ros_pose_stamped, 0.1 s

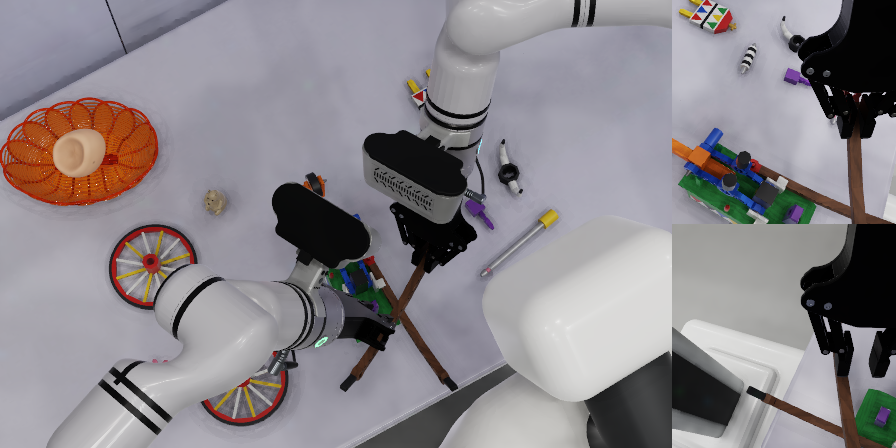R 245 -30 147, -31 28 -91, 90 38 -19, 8. L 222 49 149, -3 -46 -89, -92 -34 21, 19. Camera 14 224 1205, 28 -17 -94, -53 -85 0
right_pose: {position: {x: 0.2449, y: -0.0302, z: 0.1469}, orientation: {x: -0.556, y: -0.803, z: -0.028, w: 0.215}}
right_gripper: {position: 0.0084}
left_pose: {position: {x: 0.2217, y: 0.0487, z: 0.1493}, orientation: {x: 0.811, y: -0.534, z: 0.118, w: 0.207}}
left_gripper: {position: 0.0190}

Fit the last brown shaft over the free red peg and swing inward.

right_pose: {position: {x: 0.2450, y: -0.0302, z: 0.1470}, orientation: {x: -0.555, y: -0.803, z: -0.028, w: 0.215}}
right_gripper: {position: 0.0000}
left_pose: {position: {x: 0.2146, y: 0.0427, z: 0.1549}, orientation: {x: 0.825, y: -0.522, z: 0.110, w: 0.187}}
left_gripper: {position: 0.0187}
